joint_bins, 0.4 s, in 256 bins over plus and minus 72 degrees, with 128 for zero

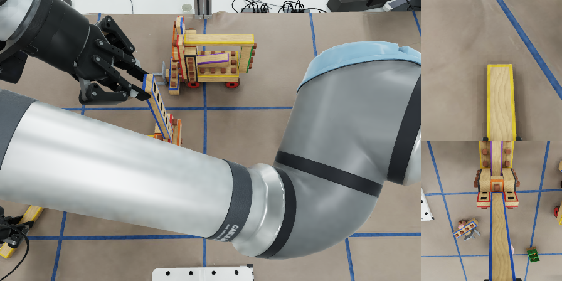R joints 30 9 61 -153 97 -27, 421 84 429, -3 -57 -82, 100 -4 0, 31. L joints -9 -63 -109 -154 -79 -57, 244 492 20, 30 -16 -94, -46 -89 0, 31. Camera 186 -21 805, 35 -1 -94, -2 -100 0

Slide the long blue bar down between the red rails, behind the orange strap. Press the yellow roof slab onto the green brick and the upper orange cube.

128 127 128 129 128 128 0 128 128 128 128 128 128 1
